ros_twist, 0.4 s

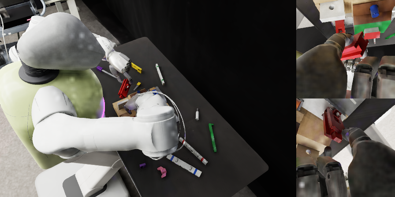R 290 -68 125, -1 5 -100, -3 -100 -5, 35, tips -43 -71 201, -40 -113 199, -20 -74 103, 1 -77 96, 20 -84 87. L 344 91 189, 15 -44 -88, 58 -69 44, 23, tips -44 77 198, -42 109 198, -20 74 102, 0 76 96, 18 82 86. Camera 68 -598 1023, 30 52 -80, 86 -50 0

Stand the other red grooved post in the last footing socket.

right_twist: {linear: {x: 0.000, y: 0.000, z: 0.000}, angular: {x: 0.00, y: 0.00, z: 0.00}}
right_gripper: {position: 0.037}
right_thumb: {thumb_x: 0.000, thumb_y: 0.000, thumb_z: 0.000}
right_index: {index_x: 0.000, index_y: 0.000, index_z: 0.000}
right_middle: {middle_x: 0.000, middle_y: 0.000, middle_z: 0.000}
right_ring: {ring_x: 0.000, ring_y: 0.000, ring_z: 0.000}
right_little: {little_x: 0.000, little_y: 0.000, little_z: 0.000}
left_twist: {linear: {x: 0.003, y: -0.008, z: 0.005}, angular: {x: 0.04, y: -0.06, z: -0.04}}
left_gripper: {position: 0.000}
left_thumb: {thumb_x: 0.000, thumb_y: 0.000, thumb_z: 0.000}
left_index: {index_x: 0.000, index_y: 0.000, index_z: 0.000}
left_middle: {middle_x: 0.000, middle_y: 0.000, middle_z: 0.000}
left_ring: {ring_x: 0.000, ring_y: 0.000, ring_z: 0.000}
left_little: {little_x: 0.000, little_y: 0.000, little_z: 0.000}
